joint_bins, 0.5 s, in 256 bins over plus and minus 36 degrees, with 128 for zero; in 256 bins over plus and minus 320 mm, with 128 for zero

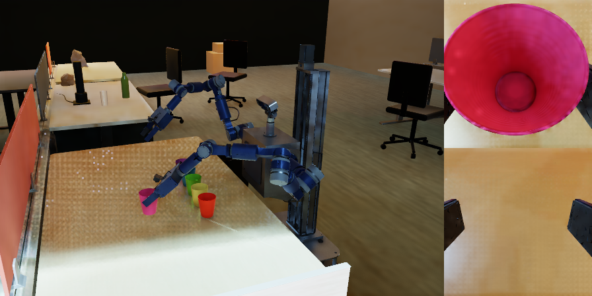R joints -101 -64 132 -92 125 60 40, 625 -325 188, 71 4 -70, 7 -100 1, 86. L joints -50 57 41 -82 -126 43 -7, 706 277 128, 63 -35 -69, -48 -88 0, 73. Torso joints 185. Base. Camera 909 1707 854, -31 -89 -34, -94 33 0

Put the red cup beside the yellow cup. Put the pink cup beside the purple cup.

130 130 126 127 129 126 128 255 128 129 127 129 128 128 128 152 128 128 128 128
